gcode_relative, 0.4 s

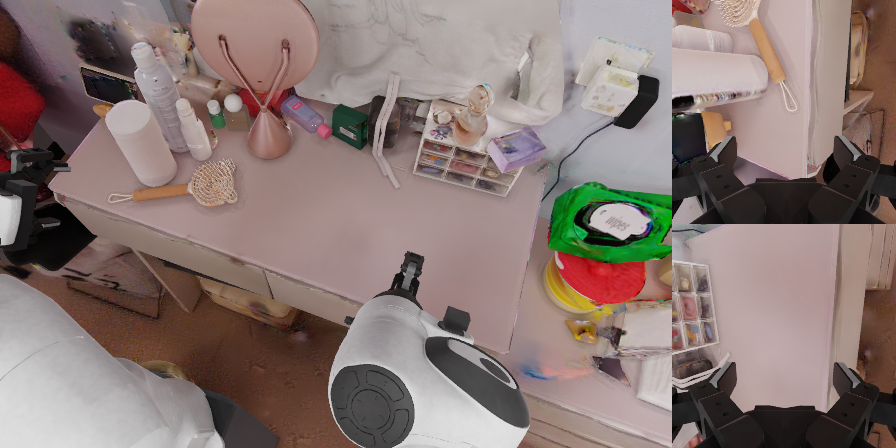R 269 27 288, 61 -2 -79, -79 5 -61, 85. L 266 602 288, 60 -2 -80, -80 5 -60, 85. Camera 10 44 951, 45 14 -88, 30 -95 0

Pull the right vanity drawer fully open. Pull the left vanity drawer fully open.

T1 G91 G1 X-21.7 Y30.1 Z-89.2 A-1.4 B-18.4 C0.3 S84.9
T2 G91 G1 X-5.6 Y4.3 Z-85.5 A-0.9 B-18.7 C0.6 S85.0
